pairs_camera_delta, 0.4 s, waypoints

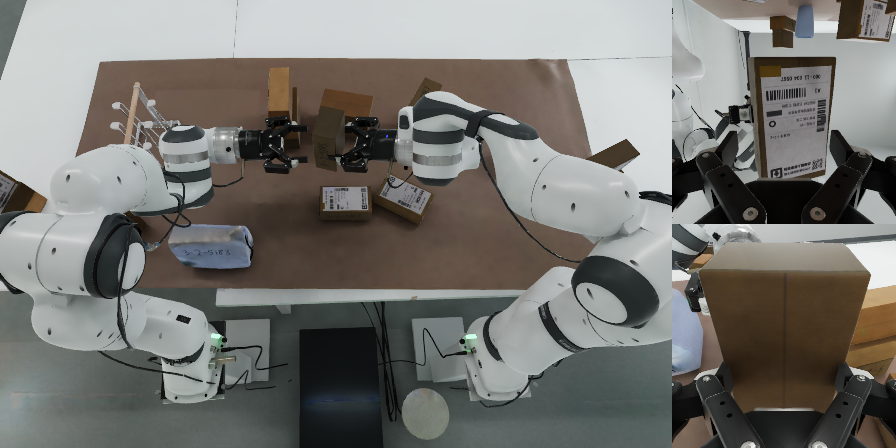R -6 -199 1038, -91 -12 39, 26 -90 35, 79. L -69 -197 1031, 100 -4 0, -3 -93 37, 88. Camera 1135, -1 -37 -93

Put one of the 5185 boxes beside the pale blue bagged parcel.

R: position x=+1 y=+2 z=+0 rotation rx=-0.1 ry=+0.1 rz=+0.0 grip=-41 | L: position x=+25 y=+3 z=-1 rotation rx=+0.0 ry=+0.9 rz=-0.4 grip=+1
